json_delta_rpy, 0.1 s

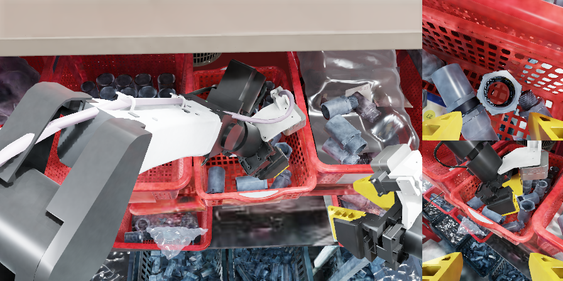R 249 -179 187, 67 56 -48, 63 -78 -2, 52. L 410 -109 68, 26 -59 -76, -91 -41 1, 51. Camera 50 14 616, 58 -2 -82, -3 -100 0

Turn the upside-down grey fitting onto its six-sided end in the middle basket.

{"left": {"position": {"x": 1.7, "y": -5.3, "z": -3.6}, "rotation": {"roll": 0.3, "pitch": 0.0, "yaw": -0.2}, "grip": 0.53}}
